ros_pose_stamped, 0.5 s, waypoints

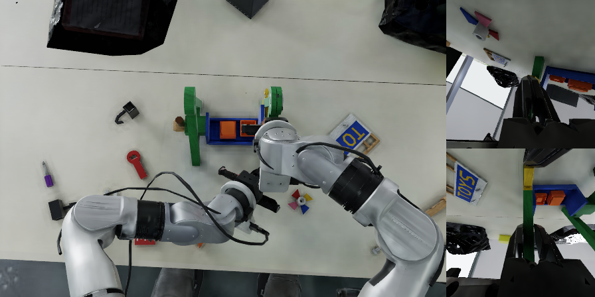R 365 -46 122, 48 3 -88, -9 100 -1, 16. L 300 -49 50, 65 -49 -58, 36 87 -32, 0. Camera 145 19 834, 24 2 -97, 10 -100 0
right_pose: {position: {x: 0.3653, y: -0.0457, z: 0.1221}, orientation: {x: -0.044, y: 0.967, z: 0.004, w: 0.250}}
right_gripper: {position: 0.0158}
left_pose: {position: {x: 0.2999, y: -0.0491, z: 0.0496}, orientation: {x: 0.103, y: 0.884, z: -0.229, w: 0.394}}
left_gripper: {position: 0.0000}

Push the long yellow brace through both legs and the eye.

right_pose: {position: {x: 0.3661, y: -0.0453, z: 0.1223}, orientation: {x: -0.042, y: 0.968, z: 0.005, w: 0.249}}
right_gripper: {position: 0.0392}
left_pose: {position: {x: 0.3014, y: -0.0483, z: 0.0497}, orientation: {x: 0.102, y: 0.885, z: -0.224, w: 0.394}}
